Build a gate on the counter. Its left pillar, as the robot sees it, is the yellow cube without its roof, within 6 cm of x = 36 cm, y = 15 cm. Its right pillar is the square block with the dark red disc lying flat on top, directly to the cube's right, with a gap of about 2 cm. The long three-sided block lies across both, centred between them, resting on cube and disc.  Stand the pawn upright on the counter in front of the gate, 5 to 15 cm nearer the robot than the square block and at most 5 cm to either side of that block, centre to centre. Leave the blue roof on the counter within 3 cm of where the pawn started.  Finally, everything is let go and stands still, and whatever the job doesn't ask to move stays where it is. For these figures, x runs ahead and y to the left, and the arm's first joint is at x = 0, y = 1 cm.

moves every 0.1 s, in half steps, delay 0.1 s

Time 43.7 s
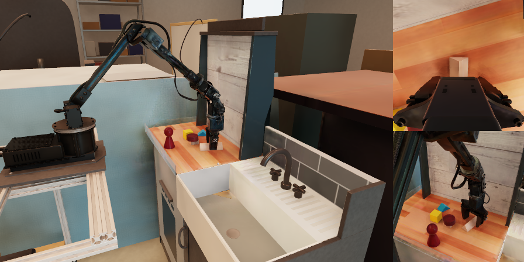C520 R513591449499600502487498599048

R496508504498498500460
R496502504498498500460
R496502504498498500465
R494504502498498500478
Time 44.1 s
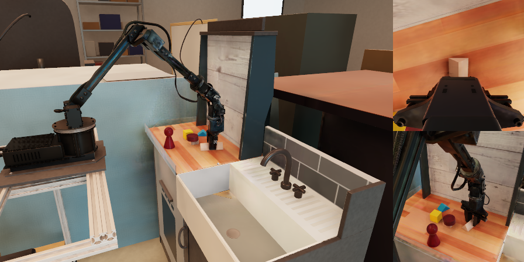C520 R513592450499600502487498599023

R496502502498498500478
R496502502498498500478
R498490502
R498478502
R498462500
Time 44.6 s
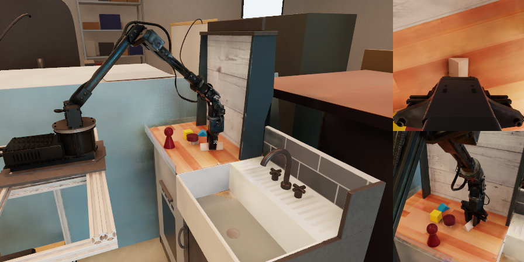C520 R513591450499600502487498599023

R496454500
R500462502
R498480502
R496494500
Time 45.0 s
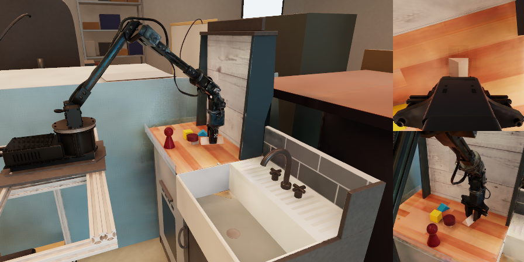C520 R514586450500600502487498599023

R496496500
R496494500
R494496500
R498496500
R500496502
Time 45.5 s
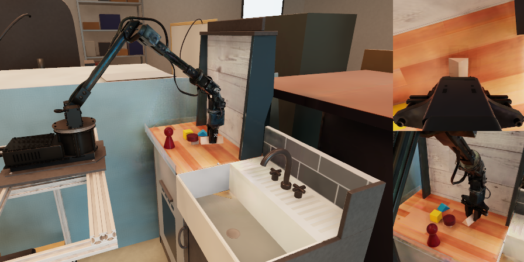C520 R514586450500600501487499599023

hold
hold
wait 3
R500492500502516500490
R498488498500532502490
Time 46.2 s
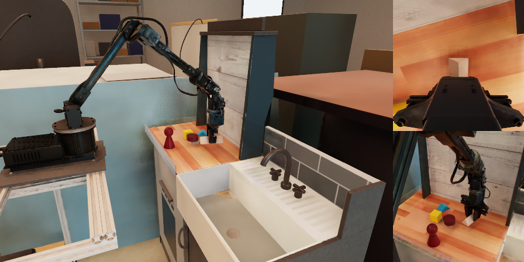C520 R513585450499600501491499600023

R500478502502538500490
R500476502502538500490
R498472504502538500490
R496468506502538500490
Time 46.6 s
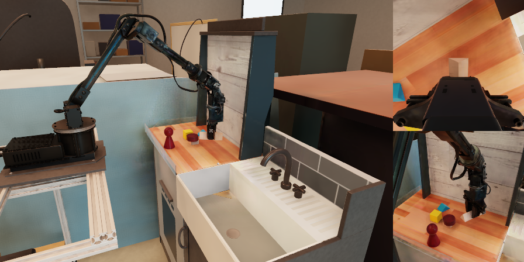C520 R513581450499600501519499598023

R492464508502536500490
R489464513502536500490
R483468521502536500490
R475472527502536500490
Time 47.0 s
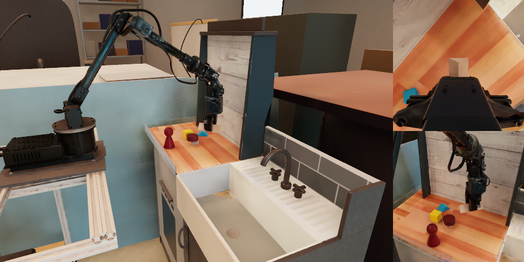C520 R511574451500600502546498589023

R467488532500536502490
R464498534500534502490
R462508534500534502490
R464512534502534502490
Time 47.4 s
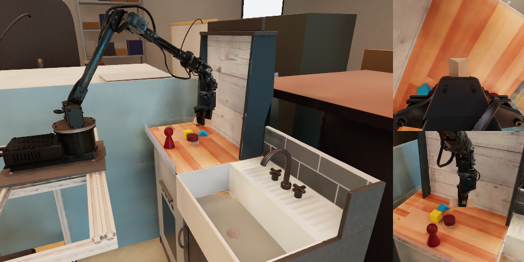C520 R505573457499600501569500573023

R466516534502534500490
R470520533502536498490
R469522531502534500490
R471524529502532500490
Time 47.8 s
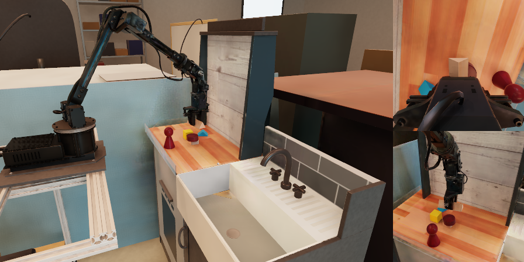C520 R499575462500600501586500552022

R481520521500520500490
R487522513500516502490
R488524511502518502490
R490526508502518500490
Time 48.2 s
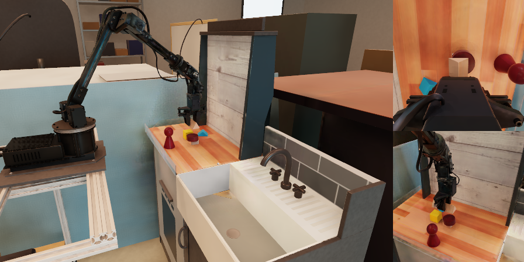C520 R496578465501600501592499538022

R490524508500514500490
R494518506500510500490
R496518504
R498520502
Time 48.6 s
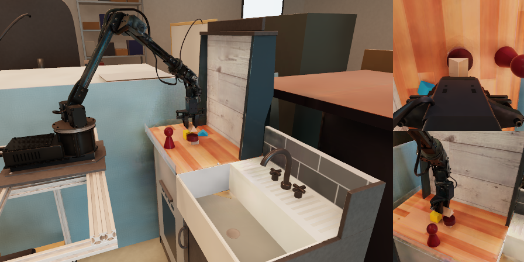C520 R495580467501600501595499531022

R498524500
R498520500
R498514500
R498510502
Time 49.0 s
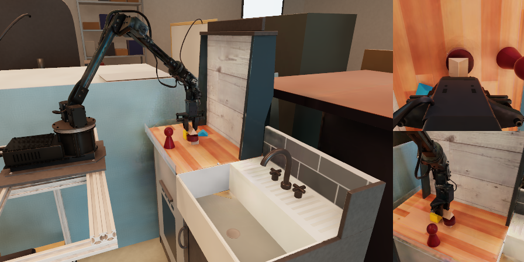C520 R495582466501600501595499531022

R500508502
R498506502
R500506500
R500504500
